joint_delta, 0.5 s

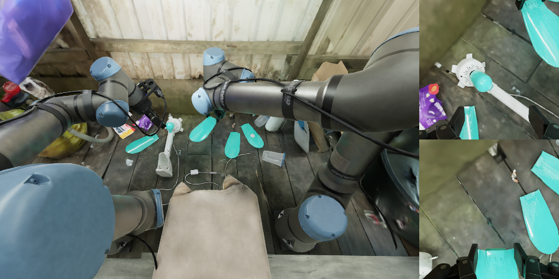R joints -43 -103 -104 -63 90 83, 468 -32 141, 1 -4 -100, -58 -82 2, 52. L joints -78 -72 -132 -56 72 64, 403 204 190, 21 -29 -93, -81 -59 0, 87. Camera -118 0 765, 59 -2 -81, -1 -100 1

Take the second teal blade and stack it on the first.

R552502535462496747487 L565656357531310549499
